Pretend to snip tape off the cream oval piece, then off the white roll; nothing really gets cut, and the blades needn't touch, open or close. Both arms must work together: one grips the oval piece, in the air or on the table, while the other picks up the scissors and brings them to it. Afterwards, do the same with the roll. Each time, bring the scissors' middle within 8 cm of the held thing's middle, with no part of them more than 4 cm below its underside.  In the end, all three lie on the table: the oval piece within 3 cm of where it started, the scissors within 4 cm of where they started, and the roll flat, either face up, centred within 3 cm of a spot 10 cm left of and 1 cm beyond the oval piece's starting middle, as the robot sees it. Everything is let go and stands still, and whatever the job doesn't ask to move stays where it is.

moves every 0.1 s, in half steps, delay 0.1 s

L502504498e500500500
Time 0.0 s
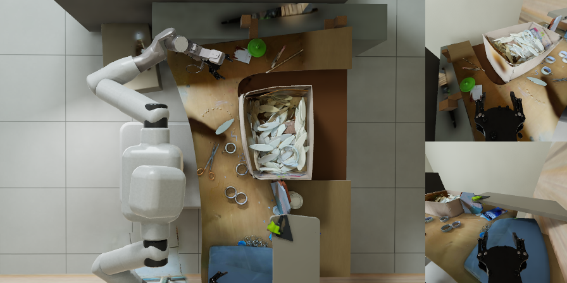C592 R526963095589525538539499408070e405932119 L523968313574559468461500408070e402925293

L506514490e500500500
L510530480502498502500e500500498
L514544466502496502500e498500498
L519552452500496502500e498500498
L515562438500496504500e498500498
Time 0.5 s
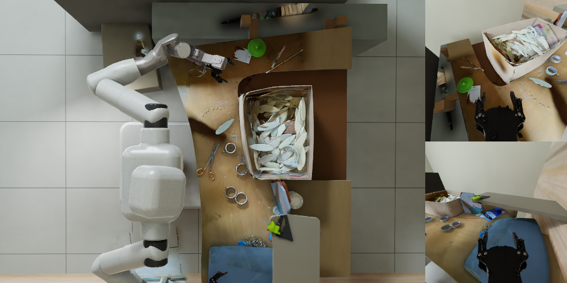C592 R526963095589525538539499408070e405932119 L526974310575560472464502407070e402925293

L515564428500496502500e498498496
L511562414500494502500e496498496
L507558406500494502500e496498494
L501550396498494500500e496498494
L495542394498492498500e496498494
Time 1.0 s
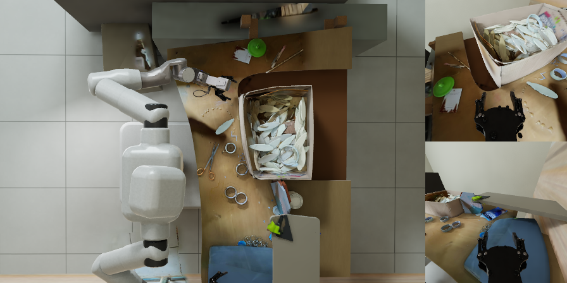C592 R526963095589525538539499408070e405932119 L530989292576561479470504405070e402925292

L489534392496492500500e494498494
L483522394494492500500e496498494
L481510400494490498500e496496494
L477502406494490498500e494496494
L473496416494490500500e496496494
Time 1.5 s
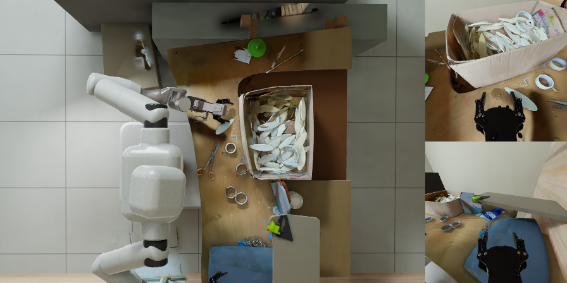C592 R526963095589525538539499408070e405932119 L527995268579559486480504402070e401925291

L473490428494490500500e496496496
L477488438494490500500e496498496
L479488452496492500500e498498496
L484488464496494500500e498498496
L490492478e498498498
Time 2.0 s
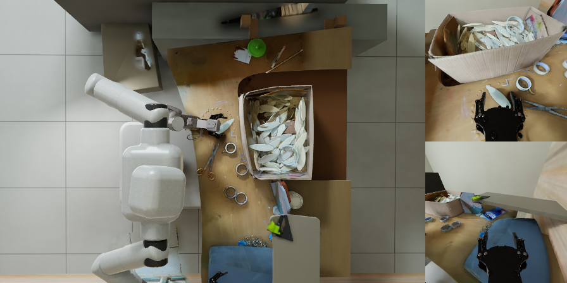C592 R526963095589525538539499408070e405932119 L522993254581559492489501401070e400924290

L496498490e498498498
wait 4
R504502504e502502500
R512508520502498502500e506504496
R526516542506494504500e510508494
R537522564508490504500e518514488
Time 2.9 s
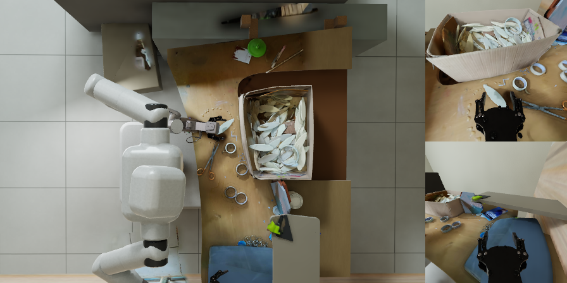C592 R528965097589525539540501408070e406932119 L521992252581559492490500401070e400924290

R547528585510486506500e524518486
R551532607510482508500e528520482
R553530625510480510500e532520482
R548530641510478510500e536522480
R540528654506476510500e540522480
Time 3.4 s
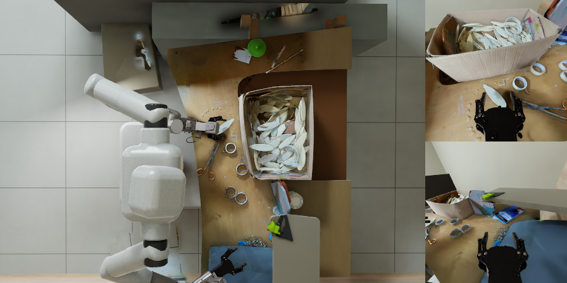C592 R539973122580529552551512415070e412936115 L521992252581559492490500401070e400924290

R530528664504472512500e542522478
R518524670502470512500e546520477
R502522670498470512500e548518477
R486520670494470510500e548516477
R470518662490470508500e548512477
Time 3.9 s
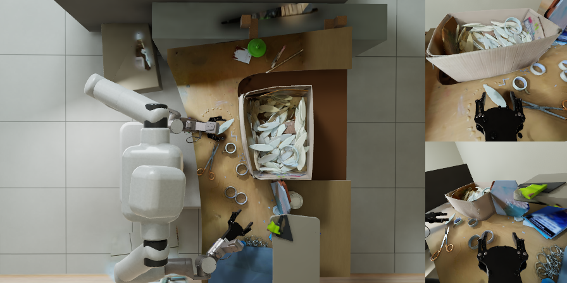C592 R544982163562538569567520429070e423941110 L521992252581559492490500401070e400924290

R454518650486470508500e548510477
R443516635484470506500e550508477
R435516619484470502500e548506477
R429516601482472502500e546502479
R425518585480474500500e544500480
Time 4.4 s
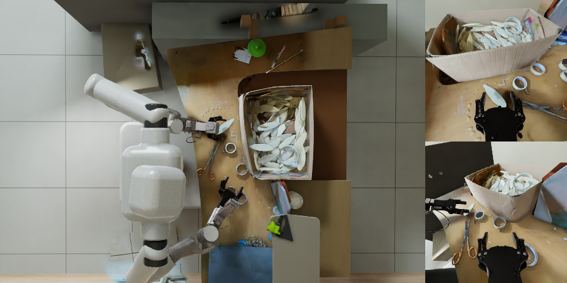C592 R530988196541552575582515445070e435943104 L521992252581559492490500401070e400924290

R427514569482476498500e540498480
R429516551482478498500e536496482
R436514537482482496500e532496482
R442510527484484496500e528494484
R448508519488486496500e524494488
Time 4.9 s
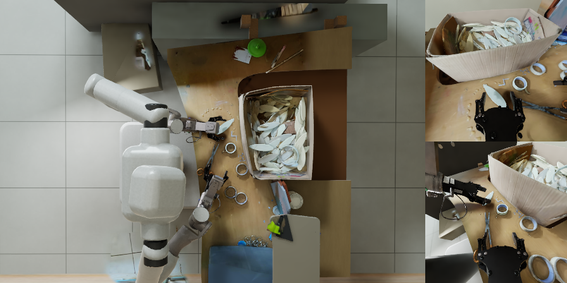C592 R513993210529564571591505459070e444943100 L521992252581559492490500401070e400924290

R460506514490488496500e518494490
R470506508492492498500e514496494
R486502504496496498500e508498496
R494500502e504498498
hold
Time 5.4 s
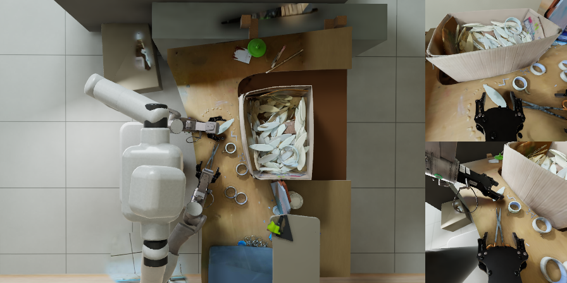C592 R505995213525568568594501465070e448942098 L521992252581559492490500401070e400924290

hold
hold
hold
R500502502498500500465 L500502502500492504493
R500502506498500500465 L500506504500486508492
R502500508498500500477 L504504502500484508495
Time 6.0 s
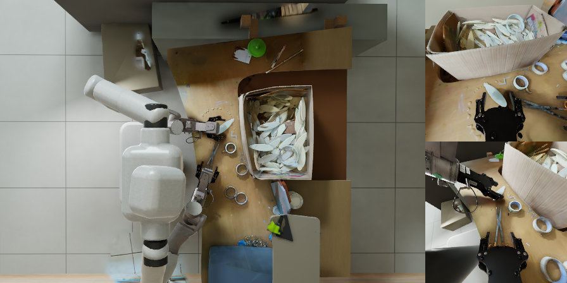C592 R505995213525569568594500465049e448942098 L520994253579561495493500400066e399925288

R502502506498500500494 L506500500500490504500
R500502506 L506500500498488504500
R500506506498500502500 L504502504500484506500
R500508506 L506502502498482506500
R502504504 L506500500498490504500
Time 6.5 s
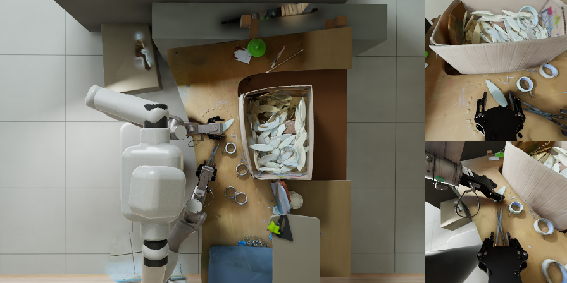C592 R505995214525570567594500465035e449944100 L520995253575566505506500400064e399929279

R500506502498500500500 L504502500498490504500
R500508502496500500500 L502506502500484506500
R498508504 L504508500498482508500
R500506504 L504504498498490506500
R500508502 L504502500e512512510
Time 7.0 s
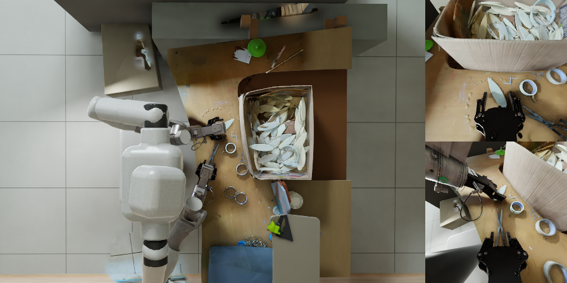C592 R505997215524571566594500465035e449945101 L520997254570570513518500402064e400933270

R502508500 L502504500e512510524
R502510500 L504506500
R500510500 L504508500
R500510500 L502508502
R500512500 L502508502
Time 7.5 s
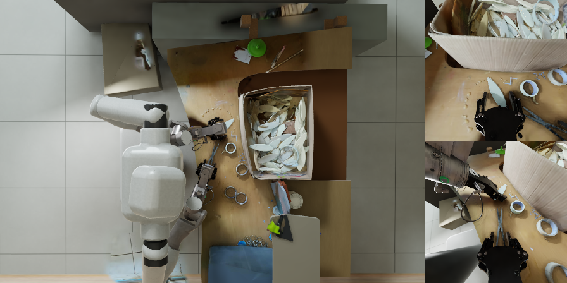C592 R505998215525571566594500465035e449945102 L521998254569571513519500402064e402935272

R498514498 L500512500
R500500500500500500500 L500500500500500500500
R500500500 L500500500
hold
hold
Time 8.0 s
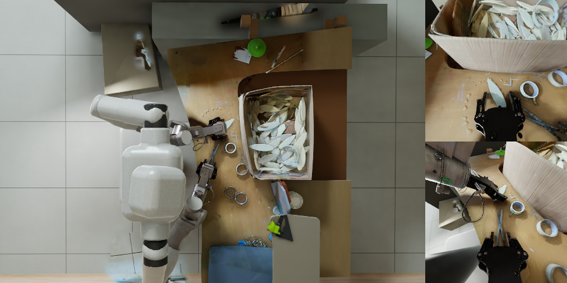C592 R506998216525571566594499465035e449945102 L521998254570570514519500402064e402935272

hold
R500504502500500500491 L500500500500500500475
R502506504500500500491 L500500500500500500475
R500506504500500500485 L500502500500500500464
R500506502500500500490 L500502500500500500477
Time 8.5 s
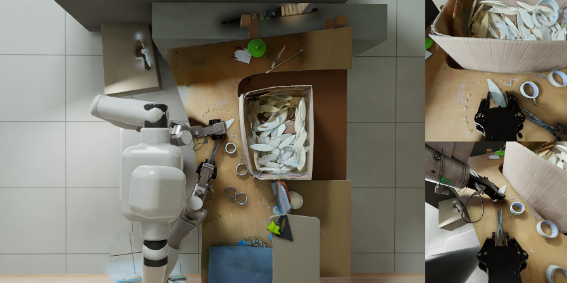C592 R506998216525570566594499465025e449946102 L522998254570570514520499402038e402935272

R498506500500500500487 L500502500500500500485e506502516
R498504500500500502491 L498502500500500500487e506504518
R498504498500500502484 L498502500502502500487
R498502498500500500488 L498502500502502500487
R500502498500500500491 L496498500502500496490
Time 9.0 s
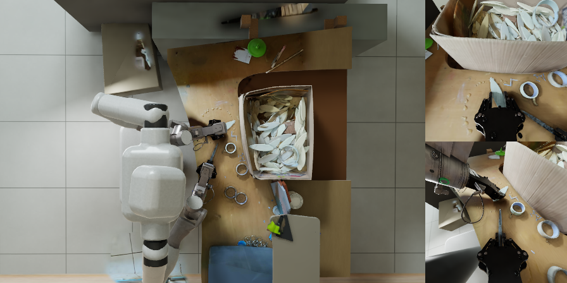C592 R506999217525570567594499465010e450946103 L522998254570570514520499402032e402935274

R500502498498500500491 L494494500502500494490
R500502498498500500491 L490496500502502494489
L492494500502500492500
L492494500502500494500
R500500500 L500500500500500500500
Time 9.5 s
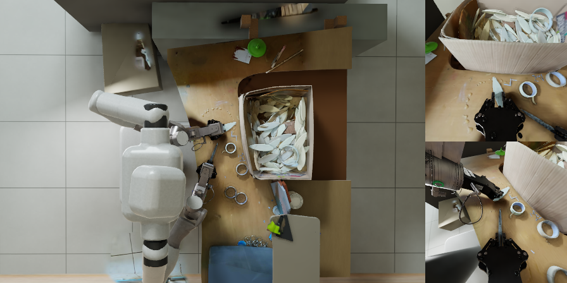C592 R506999217525570566594499465009e450946103 L521996254575565515520499402019e401933276

L500500500
L502496502
L502496502
L502496500
L502496500
L502494502500500498539
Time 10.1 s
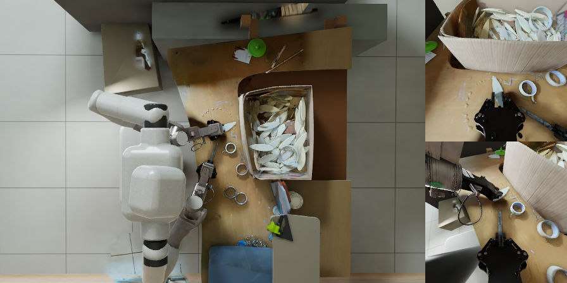C592 R506999217525571566594499465009e450946103 L520997254574566515520499402019e401933276

L502490502500500498539
L502494498502504498526
L504498494502508498508
L502500492502508500500
L502502498
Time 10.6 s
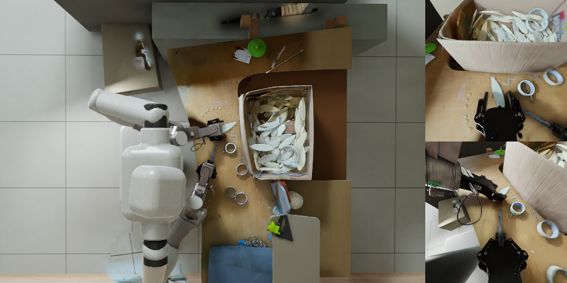C592 R506999217525571566594499465009e450946103 L520996253575565513517500401057e401933277

L504502500
L502506500
L502506500
L502506500
L504506500
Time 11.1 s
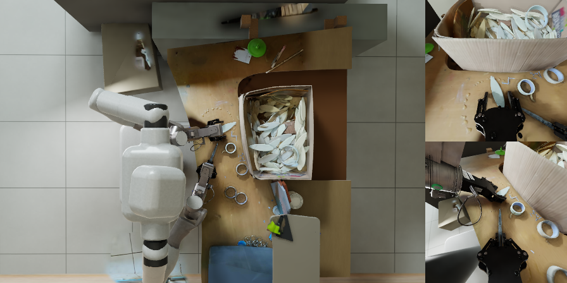C592 R506999217525571566594499465009e450946103 L520997252575565512516500401057e401933278

L502506502
L502506502
L502508502
L500500500
L500500500
